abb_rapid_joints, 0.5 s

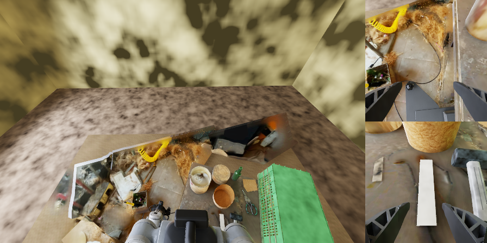R joints -140 -86 98 -82 7 -11 6, 94 -284 45, 67 -4 -74, -6 -100 0, 55. L joints 133 -81 -89 -117 -2 40 -4, 246 202 166, 54 -9 -83, -16 -99 0, 82. Camera -43 20 1444, 70 3 -71, 3 -100 -1
T_ROB_R: MoveAbsJ [-140.1,-85.7,98.1,-81.7,7.0,-11.0,5.7], vmax, fine, tool0;
T_ROB_R: g_MoveTo 54.7;
T_ROB_L: MoveAbsJ [132.5,-80.5,-88.9,-117.4,-2.0,40.0,-3.8], vmax, fine, tool0;
T_ROB_L: g_MoveTo 82.4;

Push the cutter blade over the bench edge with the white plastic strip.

T_ROB_R: MoveAbsJ [-139.4,-85.9,98.2,-80.4,6.7,-11.5,5.9], vmax, fine, tool0;
T_ROB_R: g_MoveTo 55.3;
